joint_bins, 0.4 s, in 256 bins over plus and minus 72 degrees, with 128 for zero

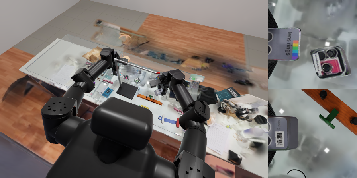R joints -68 -13 73 -48 27 -8 78, 563 -82 19, 3 2 -100, 75 66 4, 57. L joints -61 30 -47 -44 -34 16 -79, 590 376 23, 5 1 -100, -98 -20 -5, 54. Camera 22 -66 894, 46 21 -86, 41 -91 0

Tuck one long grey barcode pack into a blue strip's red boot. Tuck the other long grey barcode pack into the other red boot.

144 106 106 81 116 177 129 113 128 147 121 112 124 87 127 108
